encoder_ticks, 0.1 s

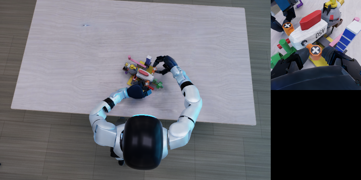R joints -71 -41 83 49 46 -15 0, 372 -81 98, -25 77 -58, 95 32 2, 22, tips -16 75 127, -16 105 125, -51 51 54. L joints -35 29 -50 20 91 -8 63, 262 -33 83, 54 -60 -59, -30 -79 53, 0, tips -1 80 122, 0 85 126, 43 43 56. Camera 31 27 996, 23 1 -97, 3 -100 0
1238,1581,2997,2601,2570,1880,2053,22,-16,75,127,-16,105,125,-51,51,54,1644,2383,1484,2280,3082,1956,2767,0,-1,80,122,0,85,126,43,43,56

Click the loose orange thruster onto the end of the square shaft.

1240,1574,3002,2593,2567,1883,2053,0,-16,75,127,-16,105,125,-51,51,53,1644,2383,1484,2280,3082,1955,2767,0,-1,80,122,0,85,126,43,43,56
